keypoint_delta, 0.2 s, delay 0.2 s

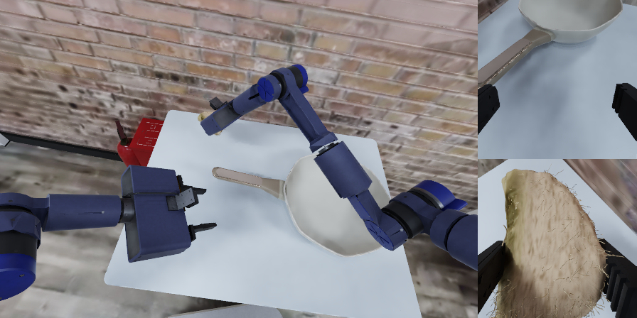R -26 540 469, -39 83 40, 70 -1 71, 49. L -32 449 158, 74 61 26, 33 1 -95, 69. Base. Head -9 59. Camera 660, 7 85 53, 100 -9 0

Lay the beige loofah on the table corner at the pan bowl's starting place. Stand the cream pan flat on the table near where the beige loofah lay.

R482509501530499531470500470 L494497491502500502494500509 B500500500 E500499
